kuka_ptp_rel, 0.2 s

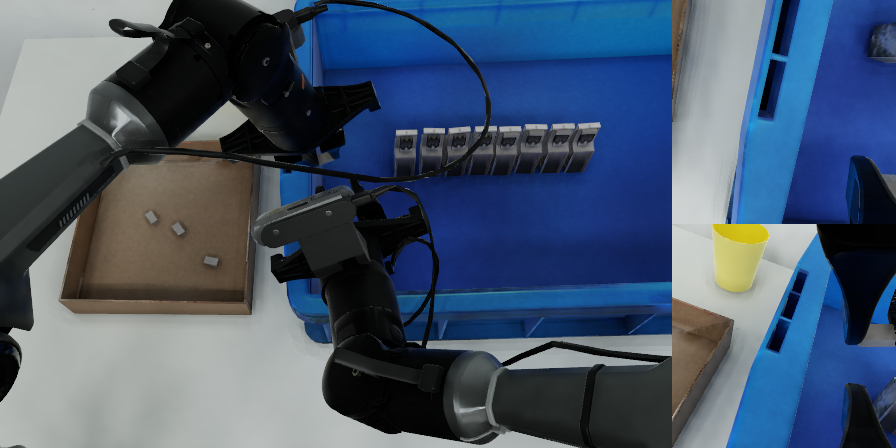R joints 75 107 -59 89 -58 -68, 287 38 168, 93 14 -34, 24 -94 25, 28. L joints -35 100 -89 -3 65 -50, 329 57 185, 23 -19 -95, 23 -94 25, 15. Camera -19 -1 715, 45 7 -89, 3 -100 -6

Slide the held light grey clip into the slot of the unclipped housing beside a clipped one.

R: PTP_REL {A1 -0.80, A2 0.28, A3 -0.80, A4 -0.22, A5 0.54, A6 -0.59}
R: GRIP(29.0)
L: PTP_REL {A1 -0.04, A2 0.23, A3 -0.33, A4 0.08, A5 0.22, A6 -0.15}
L: GRIP(12.4)
